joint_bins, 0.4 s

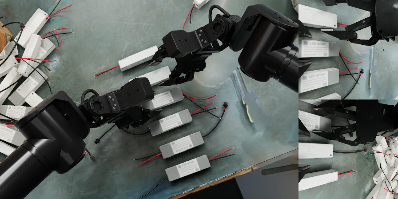R joints -30 -36 50 -84 -9 16 60, 451 -78 41, -1 71 -71, 100 2 0, 47. L joints -53 36 -90 -94 37 23 -28, 390 -36 23, 0 -70 -71, -100 0 0, 38. Camera 221 35 975, 19 -7 -98, -35 -94 0

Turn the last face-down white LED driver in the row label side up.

128 133 130 142 131 118 127 102 126 155 126 99 113 110 134 91
